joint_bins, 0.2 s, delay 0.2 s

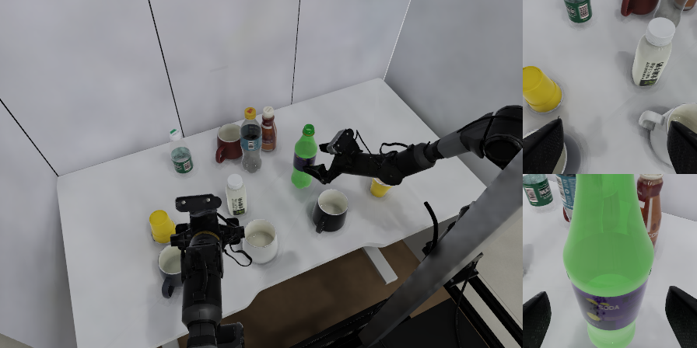R joints 34 94 -30 1 -32 -2, 337 -93 144, 75 48 -46, 53 -85 0, 83. L joints -18 43 -29 1 35 -1, 218 243 211, 67 -20 -72, -28 -96 1, 75. Camera -176 293 921, 54 -24 -81, -40 -92 0

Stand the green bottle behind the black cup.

124 97 131 131 168 126 213 128 128 128 128 128 128 195
